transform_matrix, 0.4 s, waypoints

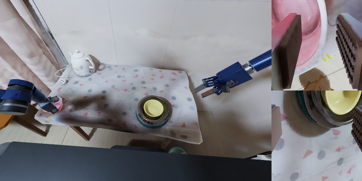R 381 -275 228, 0 58 -82, 1 82 58, 49. L 335 505 73, 25 30 -92, -60 -70 -39, 25. Base. Head 4 51. Camera 21 6 671, 62 5 -78, 7 -100 0
right matrix: -1.000 0.006 0.000 0.381 0.005 0.817 0.577 -0.275 0.003 0.577 -0.817 0.228; gripper: 0.049
left matrix: 0.762 -0.597 0.249 0.335 -0.647 -0.701 0.300 0.505 -0.004 -0.390 -0.921 0.073; gripper: 0.025
base: 0.000 0.000 0.000
head: 0.070 0.890

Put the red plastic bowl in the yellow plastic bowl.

right gripper: 0.050
left matrix: 0.762 -0.597 0.249 0.340 -0.647 -0.701 0.300 0.510 -0.004 -0.390 -0.921 0.054; gripper: 0.027
base: 0.000 0.000 -0.001
head: 0.068 0.887
